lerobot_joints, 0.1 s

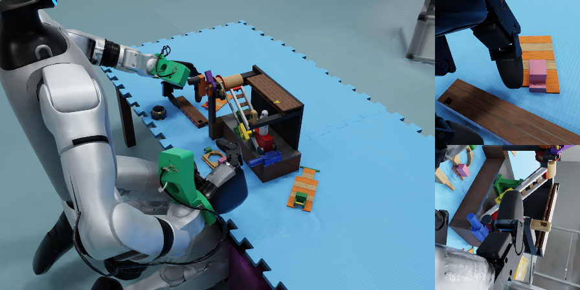R joints 12 -53 42 8 28 -50 -26, 217 -133 142, 21 97 -8, 89 -16 43, 51, tips 3 55 128, 0 115 121, -42 46 51. L joints -30 47 -51 26 -5 19 8, 351 192 33, 1 -41 -91, -100 1 -1, 49, tips -7 -59 130, -9 -116 125, -46 -48 60. Camera -94 -681 655, 41 67 -62, 85 -53 0
{"right_j1.pos": 11.9, "right_j2.pos": -53.4, "right_j3.pos": 42.4, "right_j4.pos": 8.4, "right_j5.pos": 28.2, "right_j6.pos": -49.6, "right_j7.pos": -25.6, "right_grip.pos": 54, "right_thumb_x.pos": 3.0, "right_thumb_y.pos": 54.6, "right_thumb_z.pos": 127.9, "right_index_x.pos": 0.2, "right_index_y.pos": 115.1, "right_index_z.pos": 120.9, "right_middle_x.pos": -42.2, "right_middle_y.pos": 45.9, "right_middle_z.pos": 51.0, "left_j1.pos": -30.0, "left_j2.pos": 47.1, "left_j3.pos": -50.7, "left_j4.pos": 25.9, "left_j5.pos": -5.0, "left_j6.pos": 19.0, "left_j7.pos": 8.3, "left_grip.pos": 51, "left_thumb_x.pos": -7.4, "left_thumb_y.pos": -58.7, "left_thumb_z.pos": 130.2, "left_index_x.pos": -9.1, "left_index_y.pos": -116.2, "left_index_z.pos": 125.3, "left_middle_x.pos": -46.1, "left_middle_y.pos": -47.8, "left_middle_z.pos": 60.0}

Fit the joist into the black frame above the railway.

{"right_j1.pos": 11.9, "right_j2.pos": -53.4, "right_j3.pos": 42.4, "right_j4.pos": 8.4, "right_j5.pos": 28.2, "right_j6.pos": -49.6, "right_j7.pos": -25.6, "right_grip.pos": 60, "right_thumb_x.pos": 3.2, "right_thumb_y.pos": 55.4, "right_thumb_z.pos": 127.8, "right_index_x.pos": 0.3, "right_index_y.pos": 114.5, "right_index_z.pos": 120.9, "right_middle_x.pos": -42.2, "right_middle_y.pos": 45.9, "right_middle_z.pos": 50.9, "left_j1.pos": -29.8, "left_j2.pos": 44.9, "left_j3.pos": -51.2, "left_j4.pos": 28.8, "left_j5.pos": -4.3, "left_j6.pos": 17.6, "left_j7.pos": 9.6, "left_grip.pos": 49, "left_thumb_x.pos": -7.5, "left_thumb_y.pos": -58.1, "left_thumb_z.pos": 130.2, "left_index_x.pos": -9.1, "left_index_y.pos": -116.2, "left_index_z.pos": 125.3, "left_middle_x.pos": -46.1, "left_middle_y.pos": -47.8, "left_middle_z.pos": 60.0}
